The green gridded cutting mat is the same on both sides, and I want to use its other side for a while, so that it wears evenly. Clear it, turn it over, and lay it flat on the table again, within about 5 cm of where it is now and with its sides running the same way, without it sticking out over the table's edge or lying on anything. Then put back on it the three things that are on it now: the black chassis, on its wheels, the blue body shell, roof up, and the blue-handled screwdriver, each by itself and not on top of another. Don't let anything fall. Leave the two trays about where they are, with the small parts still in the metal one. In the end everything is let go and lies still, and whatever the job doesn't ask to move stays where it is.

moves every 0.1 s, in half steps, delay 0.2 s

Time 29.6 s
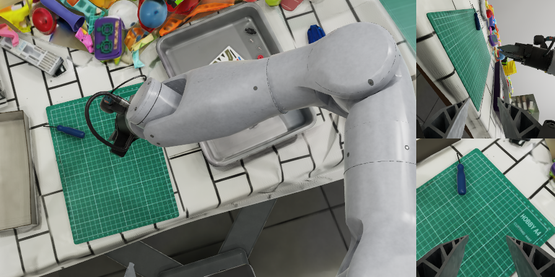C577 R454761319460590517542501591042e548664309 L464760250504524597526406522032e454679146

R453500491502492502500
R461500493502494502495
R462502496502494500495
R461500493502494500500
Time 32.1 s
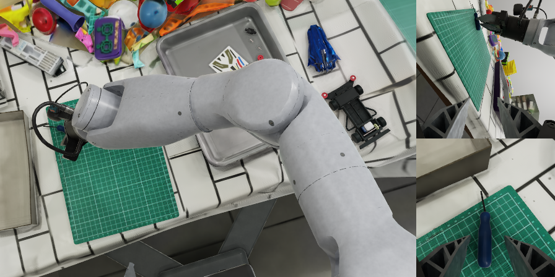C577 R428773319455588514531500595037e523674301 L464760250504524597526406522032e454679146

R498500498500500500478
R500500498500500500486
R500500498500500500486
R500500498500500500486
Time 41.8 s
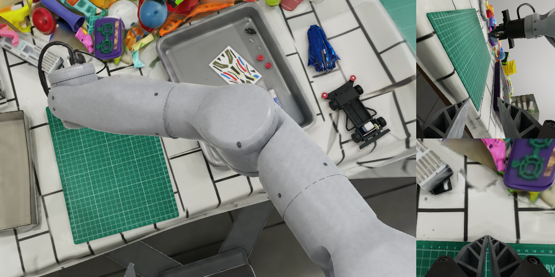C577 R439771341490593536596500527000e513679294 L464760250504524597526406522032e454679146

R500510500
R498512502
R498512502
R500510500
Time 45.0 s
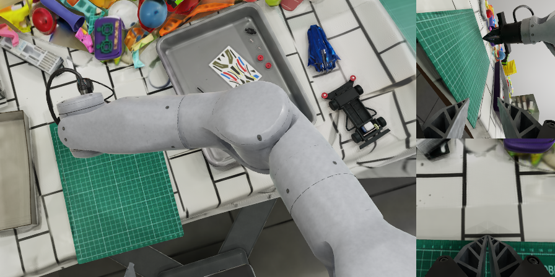C577 R442775329490592537597500526000e519682296 L464760250504524597526406522032e454679146

R502482500
R502442500
R501408494
R498434500
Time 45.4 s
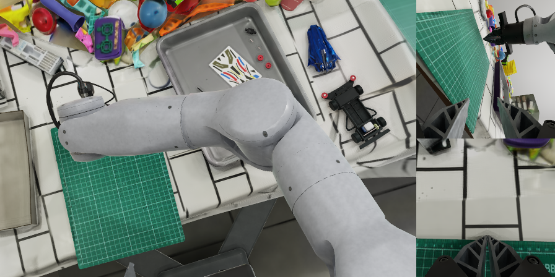C577 R444771327491593536597499526000e521680298 L464760250504524597526406522032e454679146

R499476506
R503498503
hold
hold
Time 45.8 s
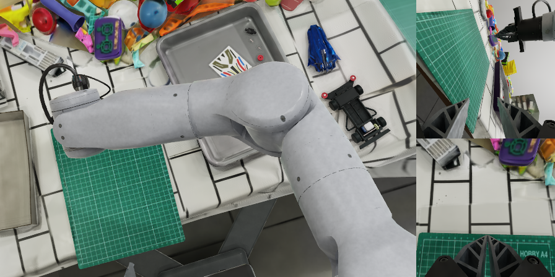C577 R443763327490593536596500526000e525676301 L464760250504524597526406522032e454679146

hold
R529500500502496500514 L500508500503500495500
R559498501504490501508 L502514500506498491500
R573500504504490501500 L502518500506498493500
R574498506504492501500 L504516501506498491500
R575498503502490500505 L503516503508498492500
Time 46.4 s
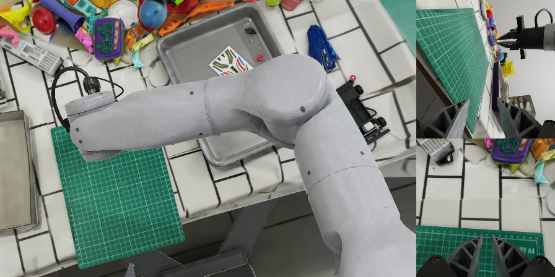C577 R452762326488592537595500532007e533675304 L464762250505521598522404519032e454682147

R573498504502492500505 L503516503508498494500
R575498505504492501509 L502518502506498493500
R575498503504490501507 L502518500506498491500
R573500502502490500500 L503516503508498492500
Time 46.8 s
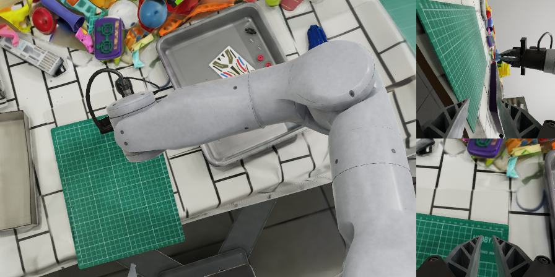C577 R466762326484591538592500538014e548672307 L465765250504515599516402514032e455687150

R573498502502492500507 L503518503506496493500
R577498503502492500507 L503518503506496491500
R575498503502490500500 L504516501508498492500
R575498503504490501507 L502516502508498494500
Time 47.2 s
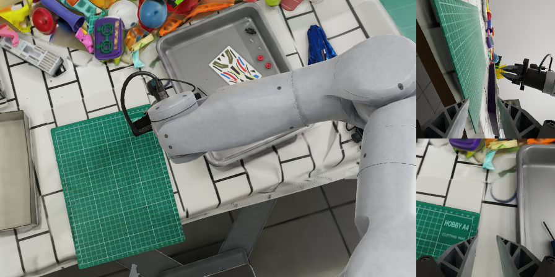C577 R480761326480590539589501545023e563668306 L465768250503510599510401509032e456691153

R574498500504492501507 L503516503506498493500
R570500499502494500500 L503516503506498493500
R547500502 L502510502503498495500
R538500502500496500506 L502508502503498495500
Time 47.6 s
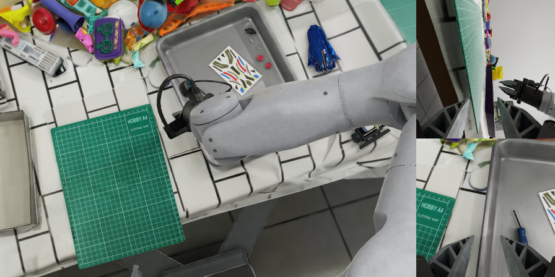C577 R492761326476589539586500551030e575665304 L466770250503505600506400505032e457695156

R533498499502494500506 L502508500503500495500
R537500500502496498500 L502510502503500497500
R529500500 L502506502
R522500501500498500500 L503504503503498497500
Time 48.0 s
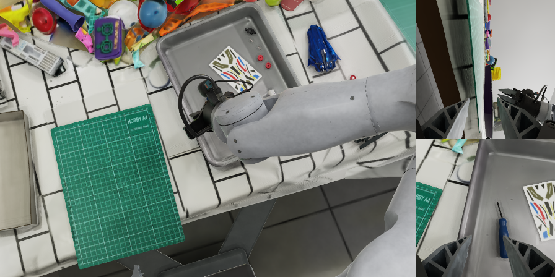C577 R500760326475588540584500554035e583663300 L466772250502502600502400502032e458698159

R518500500 L502504502
R515500499 L502504502
R513500499500498500500
R511500498 L502502500502500498500
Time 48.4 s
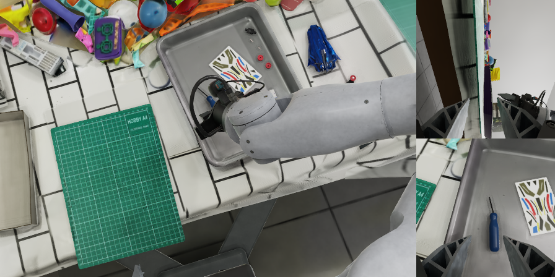C577 R504760327474588539584500555035e587661298 L466773250502501600501400501032e459700160

R513500499500498500500
R513500499 L500504502
R508500500
hold
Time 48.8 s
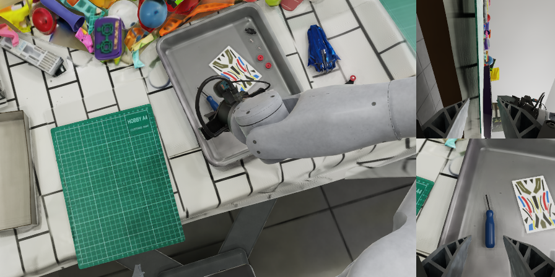C577 R506760327473588539583500556035e589661297 L466773250502500600501400500032e459700161

hold
hold
hold
hold
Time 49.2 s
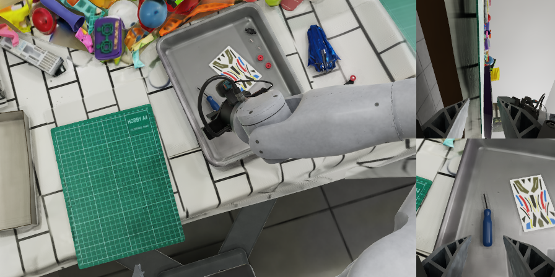C577 R507760327473588539583500556035e589661297 L466773250502500600501400500032e459701161

L504502528500500498500
L508504555
L505498559
L502496546
